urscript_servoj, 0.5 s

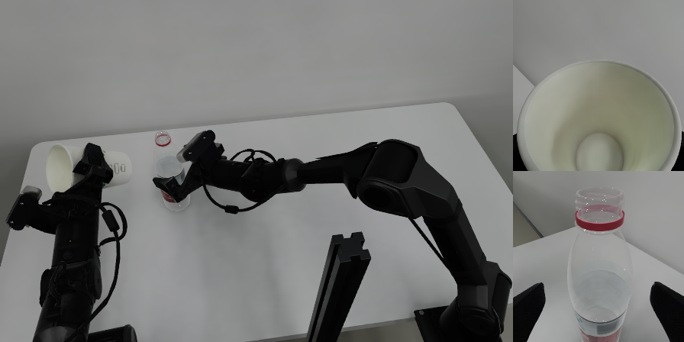R joints 53 130 -87 1 -18 -1, 376 194 148, 57 75 -34, 80 -61 -1, 99. L joints 4 36 -13 0 -17 -52, 256 325 298, 100 8 -5, 8 -61 79, 75. Camera -235 102 834, 64 -9 -77, -13 -99 0
servoj([0.9300, 2.2658, -1.5122, 0.0237, -0.3187, -0.0238]) # right
rq_move(2) # right
servoj([0.0652, 0.6224, -0.2233, 0.0048, -0.2986, -0.9151]) # left
rq_move(64) # left

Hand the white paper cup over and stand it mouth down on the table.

servoj([0.8921, 2.0349, -1.1463, -0.0262, -0.4365, 0.0652]) # right
rq_move(1) # right
servoj([-0.0498, 0.7092, -0.2579, -0.0724, -0.3496, -0.9967]) # left
rq_move(66) # left
